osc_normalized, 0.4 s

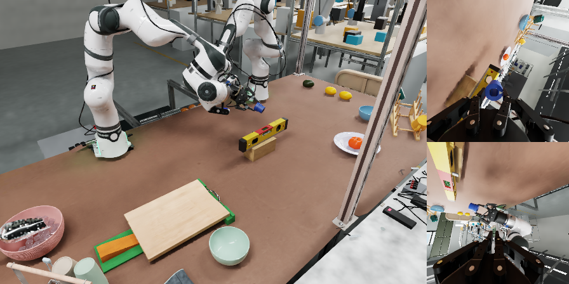R 331 -39 322, -54 74 -40, -81 -59 -1, 10. L 318 162 187, 89 32 -32, 13 50 86, 48. Camera 1270 -850 857, -67 51 -55, 61 79 -1

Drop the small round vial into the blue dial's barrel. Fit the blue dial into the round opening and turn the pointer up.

[0.002, 0.296, -0.063, 0.002, 0.007, -0.005, 0.99, -0.012, -0.155, 0.032, 0.247, -0.101, -0.156, 0.83]
